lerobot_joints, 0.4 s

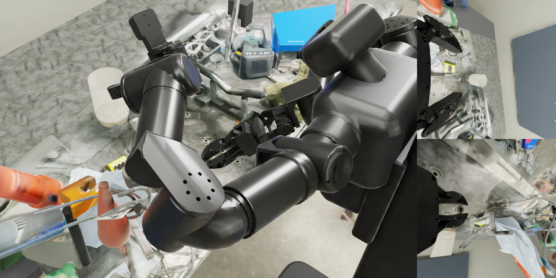R joints -64 -37 110 -142 20 68 9, 355 76 50, 58 60 -55, 49 28 83, 24. L joints 17 106 44 -134 143 28 53, 474 217 360, 80 -14 -59, -17 -99 0, 105. Camera -197 774 1005, 44 -56 -70, -78 -62 0
{"right_j1.pos": -64.1, "right_j2.pos": -36.6, "right_j3.pos": 109.9, "right_j4.pos": -142.3, "right_j5.pos": 19.6, "right_j6.pos": 67.7, "right_j7.pos": 8.5, "right_grip.pos": 23, "left_j1.pos": 16.6, "left_j2.pos": 106.5, "left_j3.pos": 43.9, "left_j4.pos": -133.8, "left_j5.pos": 143.4, "left_j6.pos": 28.5, "left_j7.pos": 52.6, "left_grip.pos": 100}

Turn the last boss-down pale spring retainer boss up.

{"right_j1.pos": -100.0, "right_j2.pos": -13.0, "right_j3.pos": 151.1, "right_j4.pos": -139.4, "right_j5.pos": 42.5, "right_j6.pos": 72.3, "right_j7.pos": 22.2, "right_grip.pos": 11, "left_j1.pos": 16.6, "left_j2.pos": 106.5, "left_j3.pos": 43.9, "left_j4.pos": -133.8, "left_j5.pos": 143.4, "left_j6.pos": 28.5, "left_j7.pos": 52.6, "left_grip.pos": 100}
